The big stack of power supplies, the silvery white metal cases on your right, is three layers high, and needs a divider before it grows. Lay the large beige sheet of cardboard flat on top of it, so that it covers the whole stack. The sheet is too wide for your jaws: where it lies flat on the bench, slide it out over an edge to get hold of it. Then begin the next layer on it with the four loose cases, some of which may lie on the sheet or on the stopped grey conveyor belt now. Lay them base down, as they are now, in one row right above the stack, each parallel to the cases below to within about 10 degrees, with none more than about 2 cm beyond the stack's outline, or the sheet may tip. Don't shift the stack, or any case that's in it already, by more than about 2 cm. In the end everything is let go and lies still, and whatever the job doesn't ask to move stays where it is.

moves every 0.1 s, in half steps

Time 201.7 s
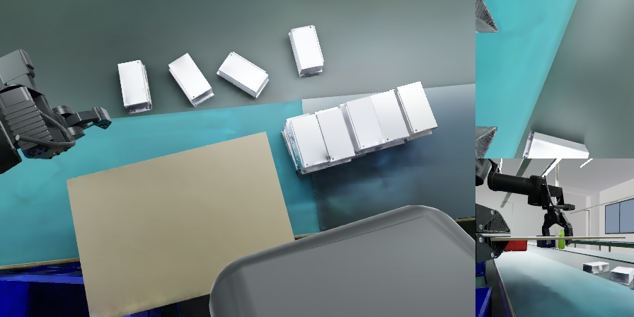C580 R517687242410500543500600501004e627622186 L421702299492599515589500546109e397618216

R504498503
R504498503
R501498504
R501500504
hold
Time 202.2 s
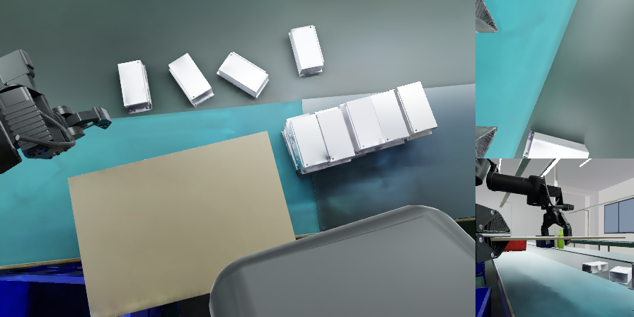C580 R517687242410500544500600501004e627622187 L421702299492599515589500546109e397618216

hold
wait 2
R524500513
R546500524
R561500533
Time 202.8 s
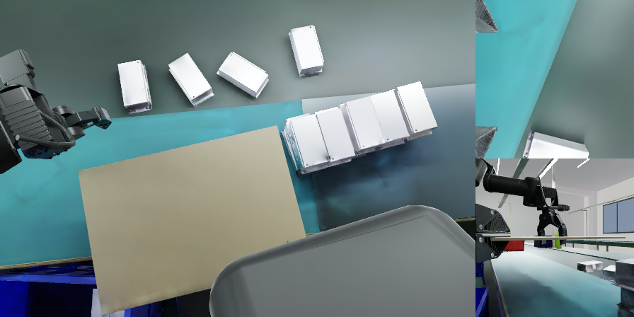C580 R523687245410500544500600500004e631620189 L421702299492599515589500546109e397618216

R565500533
R561500531500498500497
R562502529
R565502531500496498497
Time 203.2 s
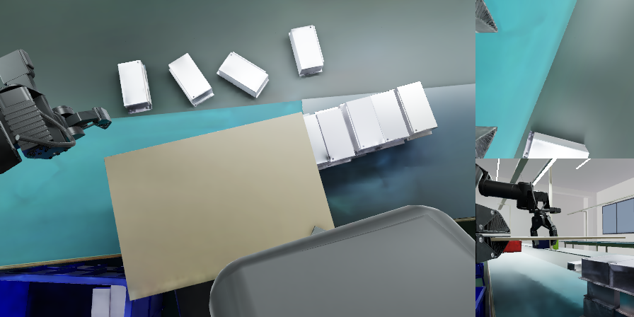C580 R536687252410499544499600500004e637616196 L421702299492599515589500546109e397618216

R563504531
R563502533
R565502531
R561502531
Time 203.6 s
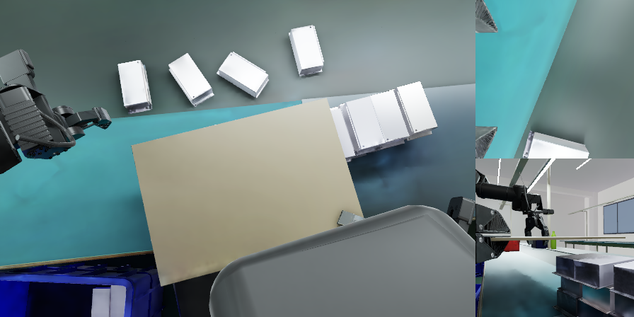C580 R548687259410499543499600500004e642612204 L421702299492599515589500546109e397618216

R561504531
R565502533500498498497
R563504533
R563502531500496498497
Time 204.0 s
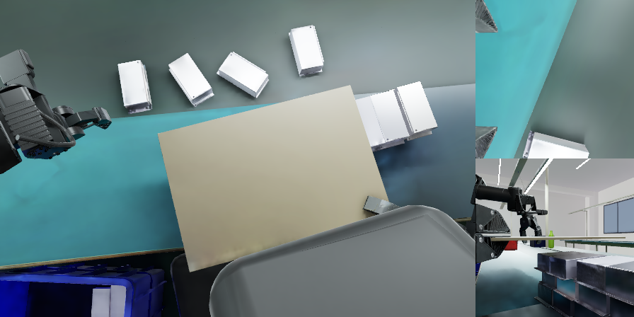C580 R560687265409500542500600500004e645608210 L421702299492599515589500546109e397618216

R565502531 Le496490501
R563502533e508492522 Le496488501
R563502533e504496519 L496500497
R566502538
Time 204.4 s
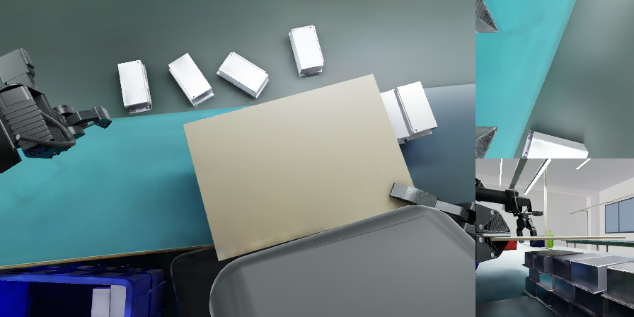C580 R571687271409500541500600500004e647606215 L421702299492598515589500546109e397617217

R564502537
R562500537502498498497
R562500535
R564500537
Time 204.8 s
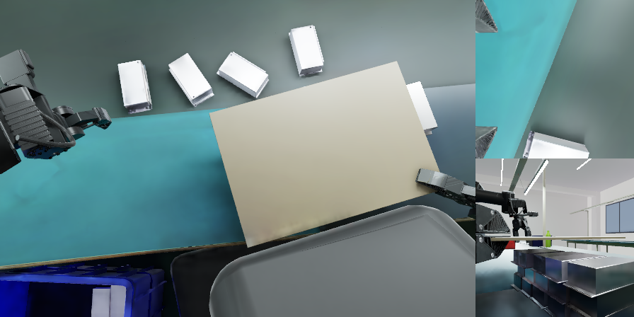C580 R585687278408500540500600500004e648606222 L421702299492599515589500546109e396616217

R562500537500498500497
R562502537
R562502539
R562504537
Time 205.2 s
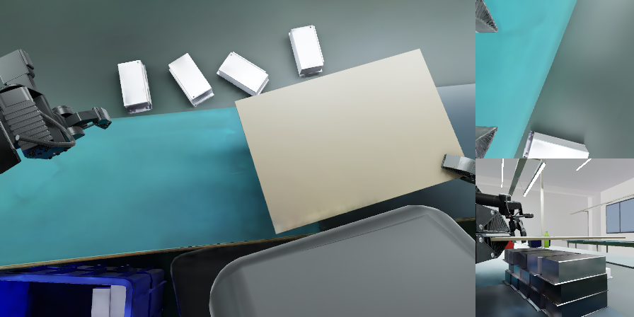C580 R598687285408500539499600499004e647608228 L421702299492599515589500546109e396616217

R562504537
R545514529
R528524522
R512528513
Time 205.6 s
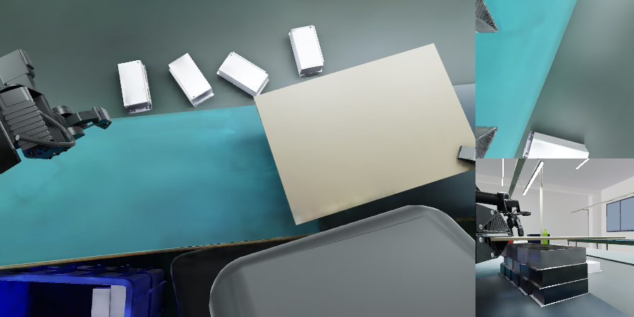C580 R606691289408501538500600499004e645614231 L421702299492599515589500546109e396616217

R506528509
R501516506502500500533
R499504504502500500533
R502500502500500500526
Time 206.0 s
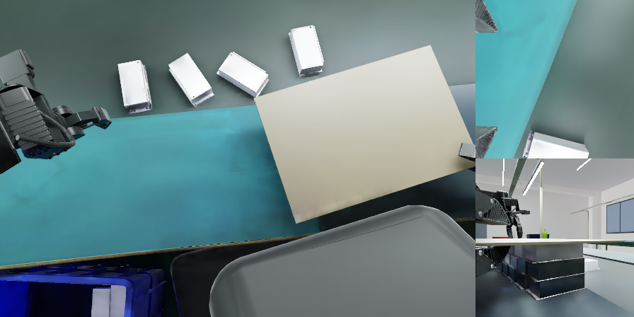C580 R606693290408500538500600500030e643618232 L421702299492599515589500546109e396616217

R502504498498500500510
hold
hold
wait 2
R511500474
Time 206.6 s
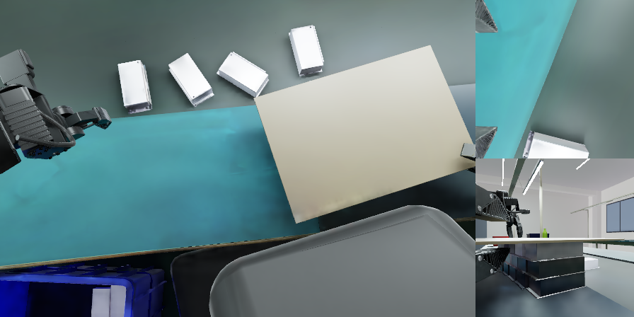C580 R606694289408500538500600500035e643618231 L421702299492599515589500546109e396616217

R522500451
R527500436
R530496435
R529484436501500496500
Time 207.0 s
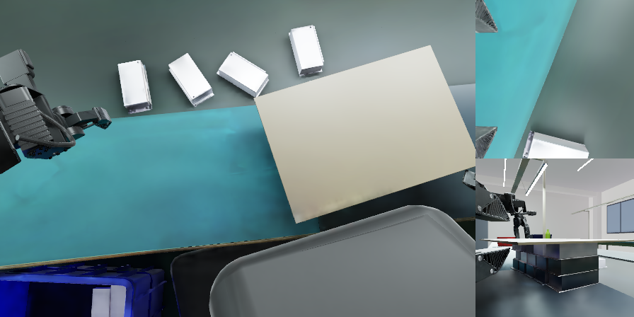C580 R611693278408500538500600500035e645616228 L421702299492599515589500546109e396616217

R526474442500500492500
R514454460499498485500
R503442476500496480500e525388489
R482444498498494477500e515400468
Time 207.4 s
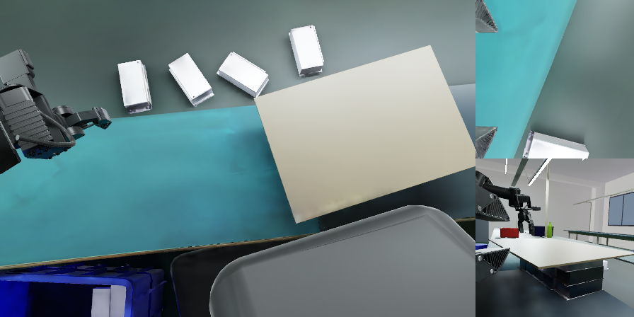C580 R614686272408507538508600502035e649600226 L421702299492599515589500546109e396616217

R473446521501498476500e506414448
R463456542503498476500
R458470549504496478500 Le496490501
R453484552504496478500 Le496490501
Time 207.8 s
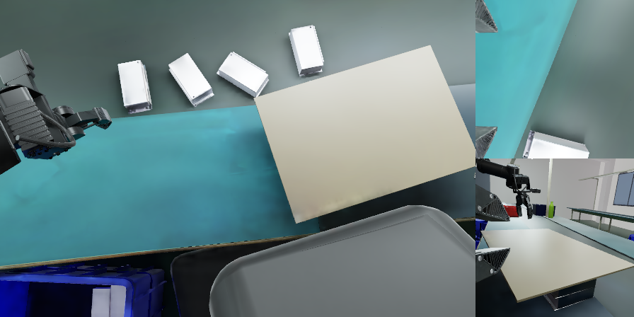C580 R606679280410525537528596503035e650587217 L421702299493599515589500546109e396616217

R451490553504498478500
R450494555504498480500
R451496553504496480500
R451496553504496480500e499510496
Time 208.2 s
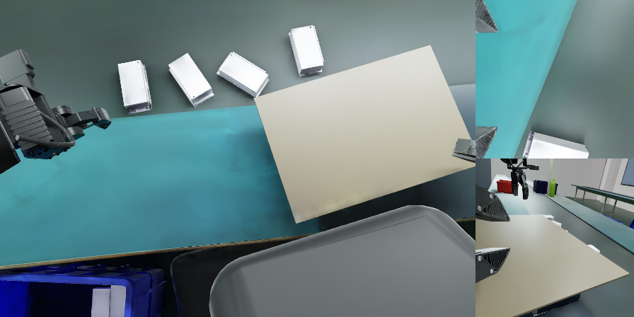C580 R597680290415539536543590504035e650585216 L421702299492599515589500546109e396615217

R448494557506498481500e500514498
R449492561508498481500
R448494557506496481500
R446494556504496480507
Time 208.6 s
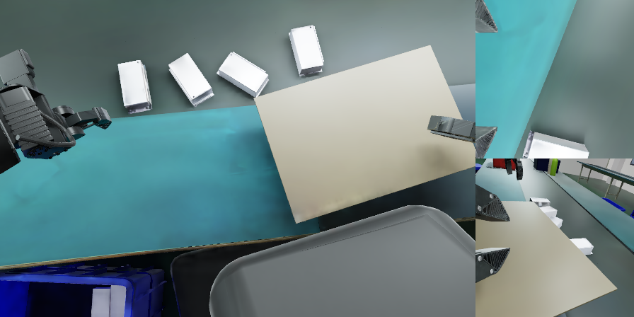C580 R589680300421549536555583507035e650587218 L421702299492599515589500546109e396615217

R446494556504496478507
R446494554506496479515
R444494554506496481512
R444496554504496480519 L509504514502502500500
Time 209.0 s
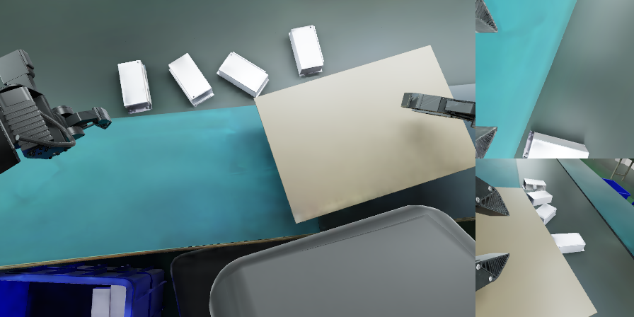C580 R580681311430561537568573509049e650588225 L421702299492599515589500546109e396615217

R444496554504496480514 L517508528502506500500
R444496554504494480519e495516564 L523510537500508500493
R444496554504494480513e492514570 L523508539500508500493
R444494556504496480519 L521508539500508500491
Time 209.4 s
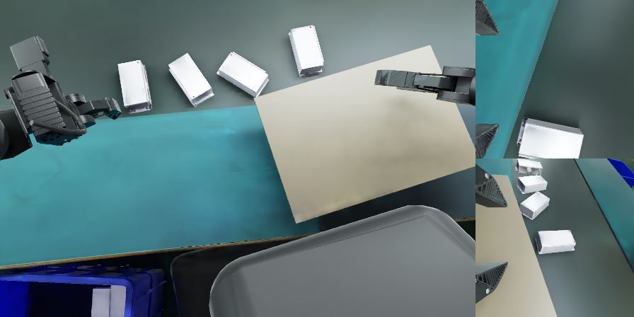C580 R570682322440571537578561512070e650591239 L425704305493598516591499541104e399619223

R445496552504496480514 L519510537500508502494
R445500550504496478511 L520508535500508502494
R445498552504496478506 L520508533500508500500
R445498552504496480500 L518508532500508500495
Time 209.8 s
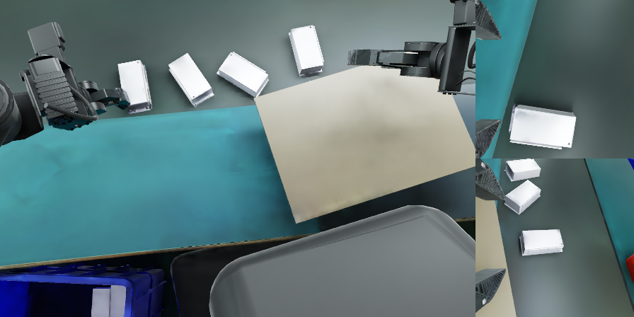C580 R559682333452579538588546514085e644590258 L429705313494598517594500535096e403622231

R448498555504496478500 L518508532500508500500
R451506551504496478500 L518508532500506500495
R451508551504496480500 L516506530500506500500
R456520544502496482500 L517506528500506500495
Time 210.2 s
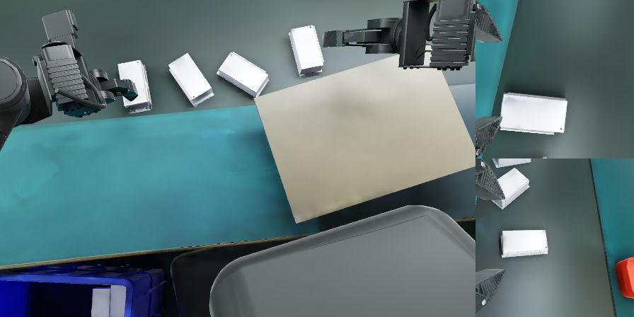C580 R550684344464585539593532517086e634589275 L433707319495598517595500531091e407623238

R459526541502498482500 L515506527500506502500
R467536532502498482500 L515508526500506502495
R468540526502496482500 L515506526500506500500
R478544520501498484500 L514506523
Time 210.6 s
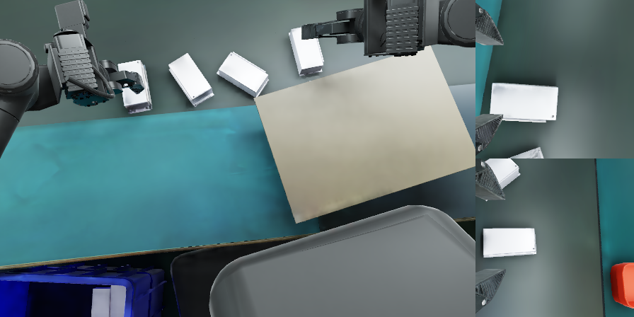C580 R545690351474588540596521518086e623590286 L436708323495598517596500527087e410624242

R483546513501498486500 L512506523500504500500
R490546508501498486500 L512506521500506500500
R491544506501498486500e453508529 L511504518500506502500
R491542504501500486500e454508527 L511504518
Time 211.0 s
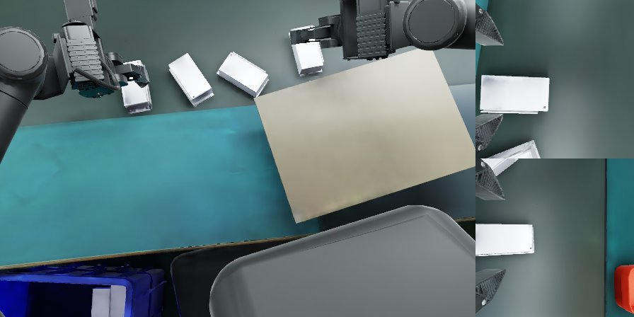C580 R542699353483590541598510519086e614592293 L438709328495598517597500524086e414623247

R493538505501500486500 L513506519500504500500
R493534503500498490500 L511506516
R496532499500498492500 L507504514500504500500
R498522500501500494500 L504502509
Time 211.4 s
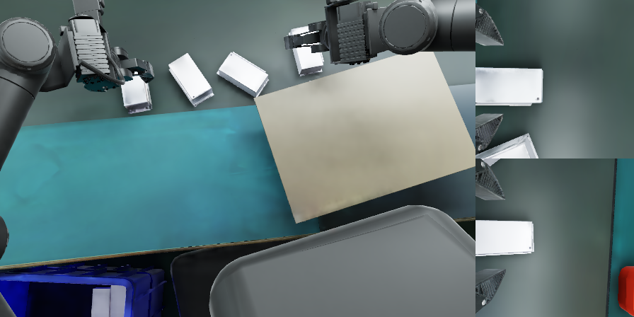C580 R541705355489590542598503520086e607595296 L440710331496598518598500521086e417623251

R498518500501500494500 L503502507
R498516500 L505504507
R496514499 L507504506
R498512500498500498500 L505502505
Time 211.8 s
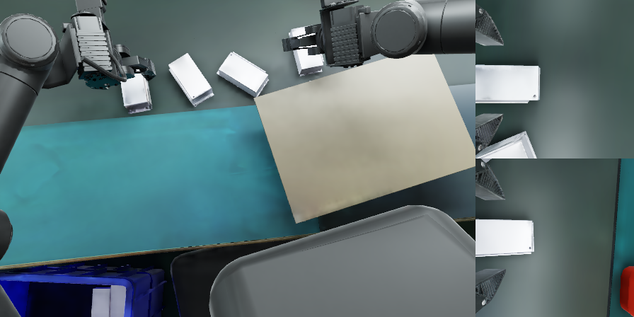C580 R541707355491590542598501520086e605596297 L441710332496598518598500521086e418623252

R498512500 L503502505
R496512499 L503502505
R496514499 L505502505
R496512499 L505502505
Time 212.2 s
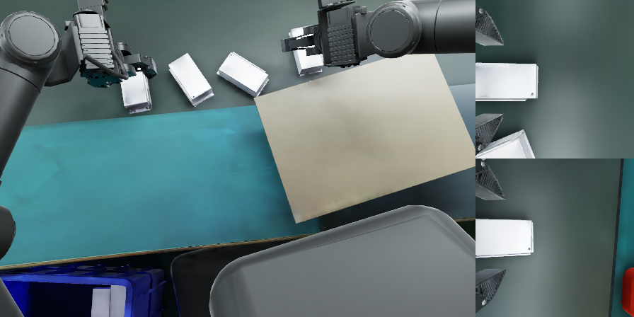C580 R541709356491591542598500520086e604597297 L442710333496598518598500521086e418623253

R498508498 L502502502
R499504496
R498502498
R498502498
R498502498
hold
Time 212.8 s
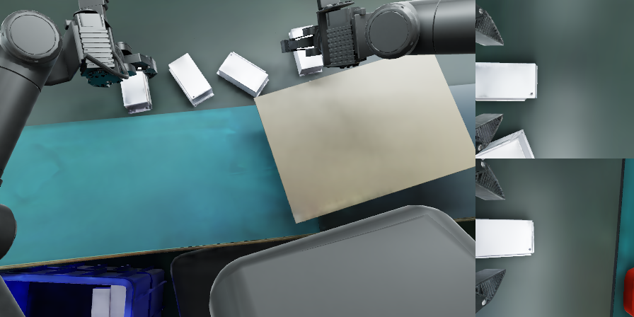C580 R541710355492591541598500520086e603597297 L442710334496598518598500521086e419623253

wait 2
R500518500 L502518500500498500500
R500536502500498500500 L504538499500496500500
R504546501500498498494 L505546495498496500494
R504544499500500498494 L501546494498498500494
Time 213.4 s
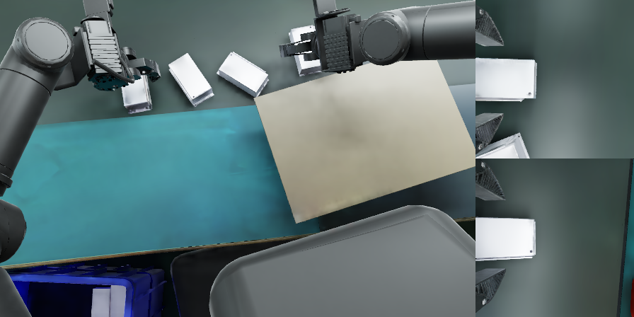C580 R540716356491591542598500521083e601600298 L442717334496598518597500523084e421625254

R502526498500500500460 L498526498500500500460
R502510498500500500460 L498510498500500502460
R502500502500500500466 L500502500500498500465
R502500502500500500484 L502502500500500500483
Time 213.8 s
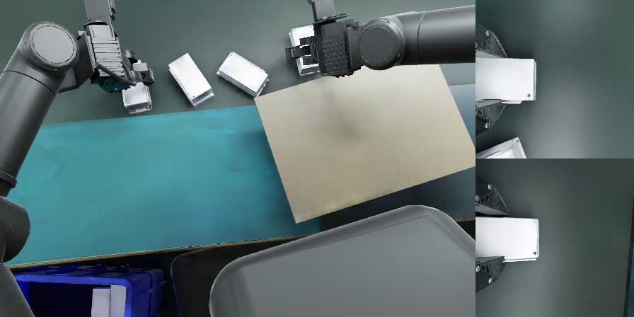C580 R540719355491591541598500521052e600602298 L442719334495598518597501523053e422625254

R502500502500500500487 L502502500500500500486
R502500502500500500487 L502502500500500500486
R502466500500500500487 L502482498500500500486
R504432501 L502462498
R508396502 L504436501
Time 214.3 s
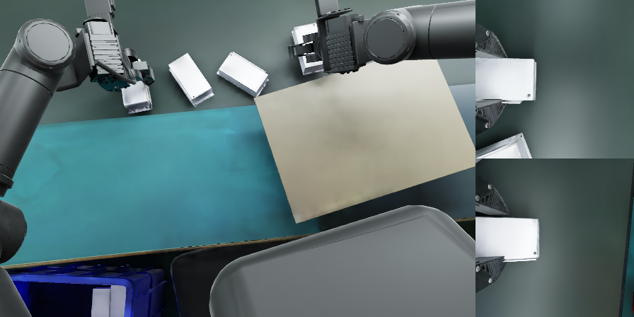C580 R542711354492591540598500521052e604597297 L443714333495598517597501523053e420625253

R512380500 L506420501
R515374497 L510416502
R515374495 L512420500e487494491
R511392496 L510436500e491496494
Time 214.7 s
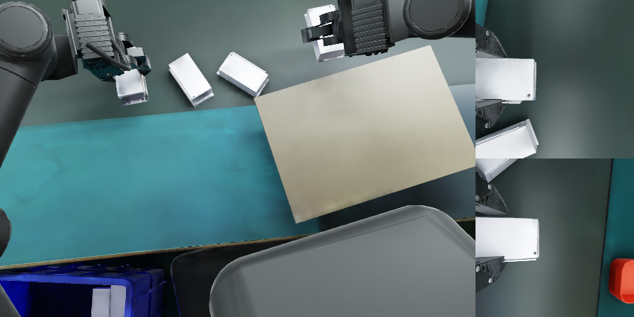C580 R545689351492591540598500521052e614586293 L445699332495598517597501523053e417622252

R508410500 L511454498
R504448503 L500476498
R499476506 L497488504
R500494502 L498496502
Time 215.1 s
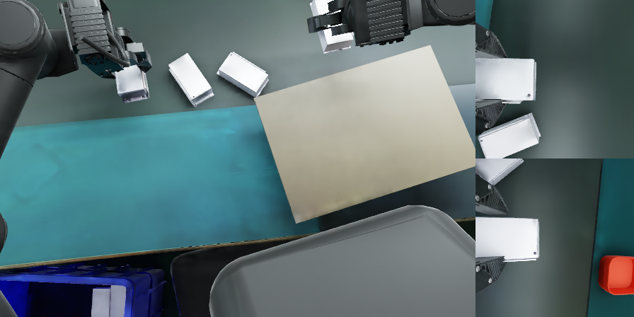C580 R546681351491591541598500521052e617583290 L446695332495598517597501522053e416622251

R502496502 L498496502
R502496502 L498496502
R502496502
R500496502
R500496502
hold
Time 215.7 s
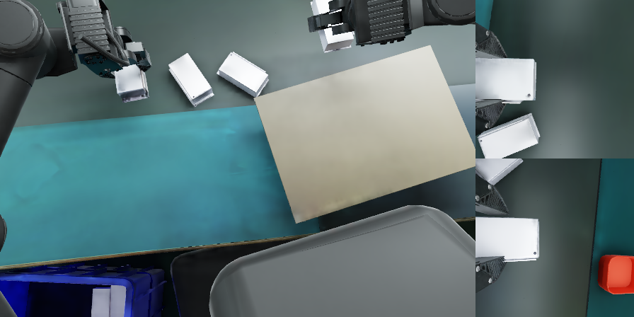C580 R546680351491591541598500521052e618583290 L446694332495598518597501523053e416622251

hold
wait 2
R512500490 L525498489
R527500479 L551494480
R538502471 L569496471498500498490
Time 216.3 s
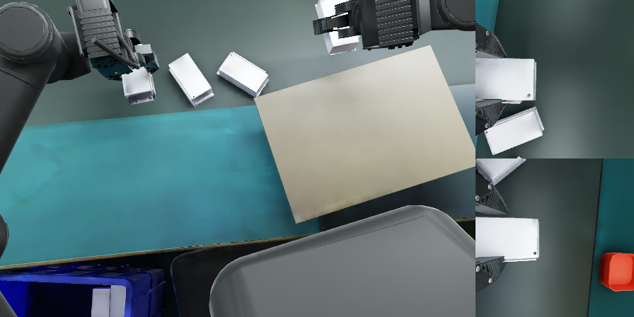C580 R549680349491591541598500521052e621583288 L451693330495598518597501524053e416623250

R541504469500498498490 L571496469
R539504469 L573494470e498496502
R539504469 L575494472e497488505
R539504469 L565492472502500502490
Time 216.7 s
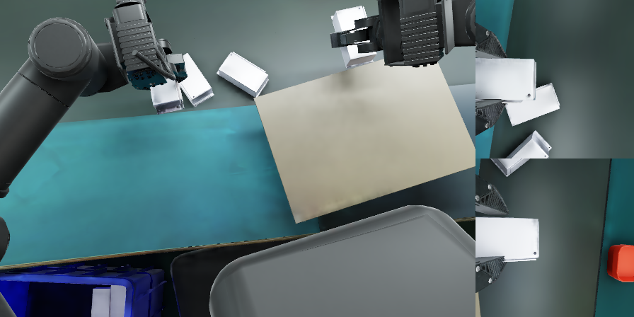C580 R557680343491590542598500522052e629583281 L465691325495598518597500525053e417624250

R539504469500498500490 L567494471
R539504467 L574496468
R539504467 L571496469e511494516
R537504469 L571496469e510484522
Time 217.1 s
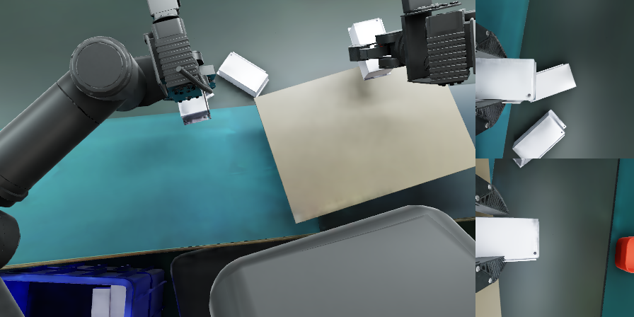C580 R565680337491590542597499523052e636585272 L478690319495598518597500526053e419625252

R537502469498498502490 L569492473
R537502469 L571492471
R538502471 L571492469498500500490e520476535
R537504469 L569492471e521470537
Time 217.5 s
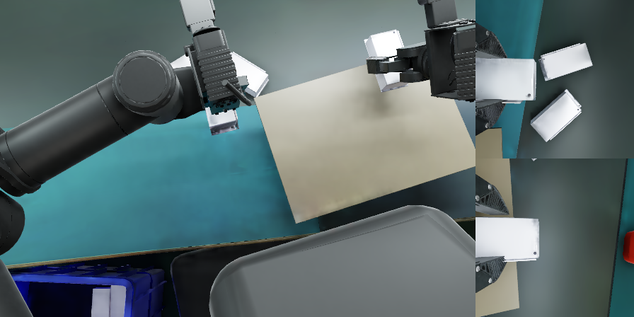C580 R572680331490591541597500524052e641587264 L490688314495598517596500527053e422622257

R535504468500498500490 L568490475
R535504468 L569492473
R537502469 L569492471
R537502469 L567492471e539472538
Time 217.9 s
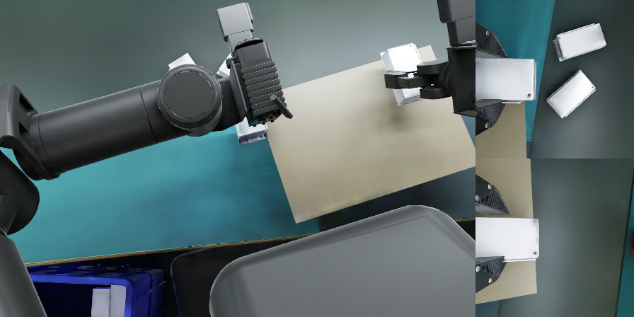C580 R580681324490591541597499525052e646590252 L506686308495599517596500527052e430618264

R537500471500498502490 L567492471502500500490e543472537
R535500470 L567492473
R536500473 L569492471
R534508474 L569492471e556476534
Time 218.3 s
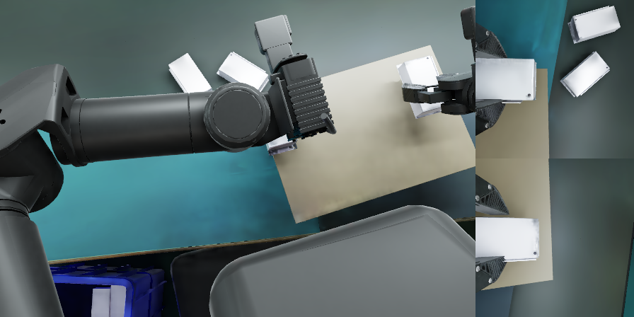C580 R588681318489590541596500526052e649593240 L519684302495598517596500528052e439615270

R534516474500498500490 L567492473e561472533
R523526478e501520464 L566498475
R513530486e500518482 L566506475
R504528493 L544524482500500500490
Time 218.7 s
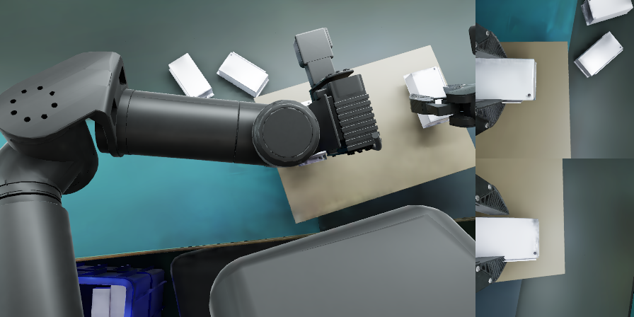C580 R592686315489590541596500527052e650596234 L532684297495598518596500527052e450612275

R503528496 L523540488e531488510
R501530496 L505546495e520478510
R499532494 L497538504
R499522494498500500514 L498524502500500502514
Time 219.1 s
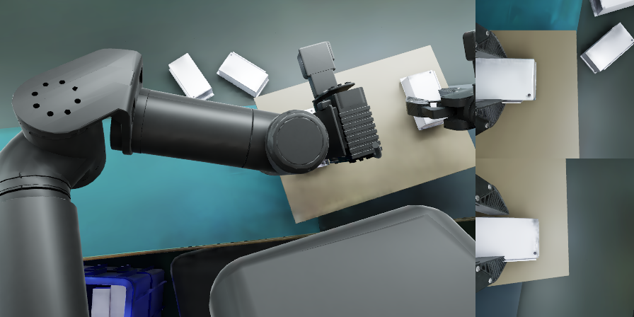C580 R592690316488590542596500527052e650596235 L534691297495598517596500528052e454611276

R501510494498500500511 L500510498500500502510
R501504496498500500508 L502502498500500500508
R503504496
R502504498
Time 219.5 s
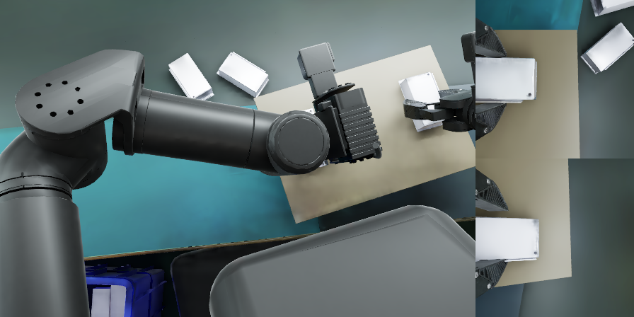C580 R592691315488590541596500527061e649596235 L534692296495598517596500528061e454611276

hold
hold
R500478498 L500474500
R498452498 L500446500
R484440511502496500500 L485436501e483442513
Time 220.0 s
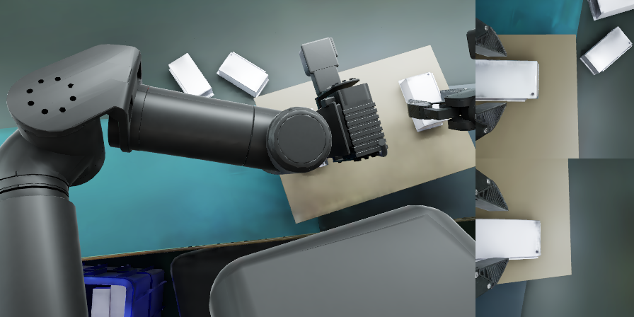C580 R591686314489591539596500527061e649596235 L533686296495599516596500528061e453608277

R468444518502492498500 L467442500e469434510
R451468521500488498505 L445458501504500503506
R438488522500486498505 L436474495502500500506
R439504520498486498510 L432484492500500500511
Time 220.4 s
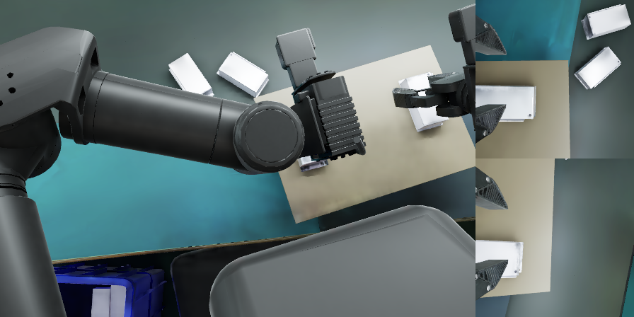C580 R581681318486591539594499535066e648592245 L522679295495598517596500528067e443599276

R440508516496486497508 L432488492500500500508e438460483
R440510516496486497511 L432488492500502500511e440454482
R440510516496486497507 L427486496502502502508
R440512514496486497510 L428488494502500502511
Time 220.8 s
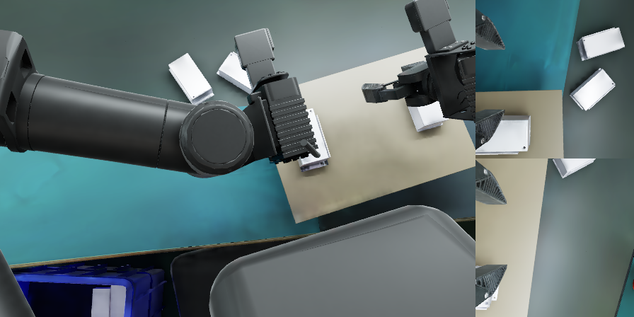C580 R569682322484592536590499543077e642586262 L509676294495598517596500528079e430593272

R440512514496488497507 L431488490500500500508
R440512514496488497508 L433488490500500500506
R438510516496486497505 L432488492e443466460
R437508518498486498500e443470568 L432488492e444464456
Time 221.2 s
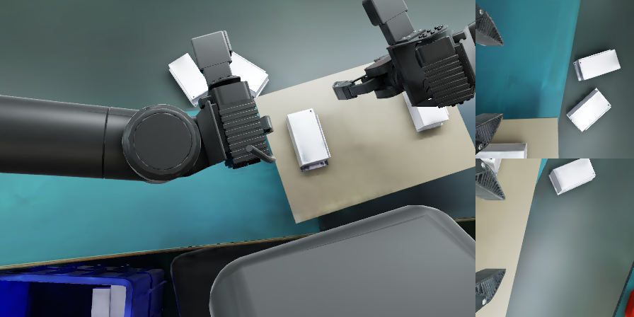C580 R556684325482593532586499551085e633582276 L495674292495598517596500528085e418589264

R437508518498486498500e440472563 L428486494
R442508517498486498500 L430488492
R441508519498488498500 L432488492
R439508518496488497500 L432488492
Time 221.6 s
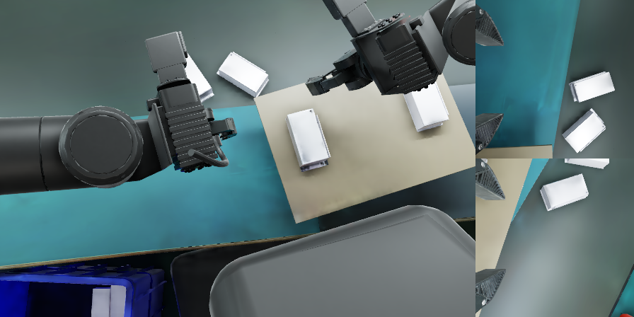C580 R545686328481594529581498558085e622578286 L483672290495598517596500528085e408585254

R437506520496486497500 L432488492
R437506520498486498500 L432488492
R437508518498488498500 L432488492
R438510516498488498500 L432486492
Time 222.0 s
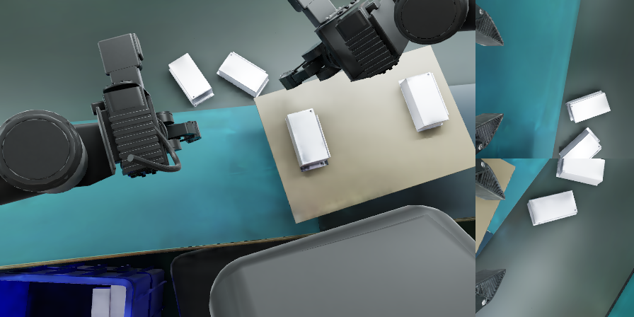C580 R531687332480595525575498566085e607577295 L467670288495598517596500527085e398583239

R437508518498486498500 L432486494
R442508517496488499500 L431488496
R443510517498490500500 L433490497
R450516514498490498500 L438490496
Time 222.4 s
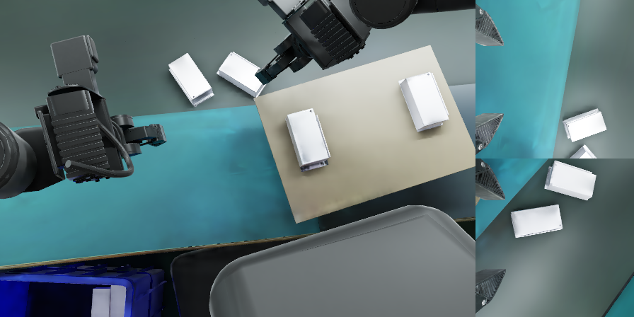C580 R521689336479595522570499571085e596577300 L455668287495598517596500527085e393583227

R453520511498488498500 L440488496
R456524514498490498500 L444488497
R461526511498490498500 L445490497
R467530510498490500500 L449492498
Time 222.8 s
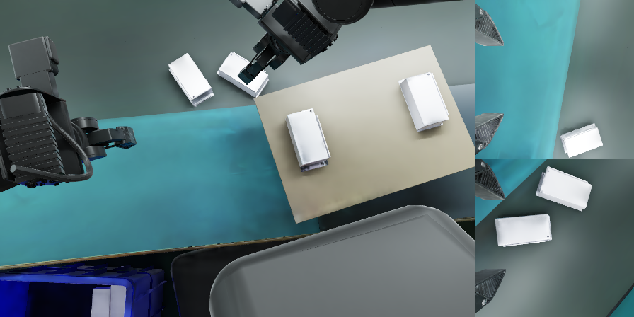C580 R512694338479596519564499577086e585580303 L444666285495598517596500527085e390584216

R472532509498492500500 L451492498
R478534506498494498500 L456492497
R483534503498494498500 L458490498
R489534502498494498500 L461490500
